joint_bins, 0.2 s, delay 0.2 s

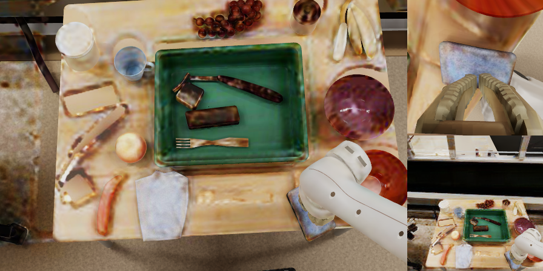R joints -45 47 59 104 -45 57 -79, 343 -275 34, 0 0 -100, -91 -41 0, 10. Camera 154 -20 1323, 28 -3 -96, -10 -99 0

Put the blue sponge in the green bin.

129 127 128 131 125 127 68 17
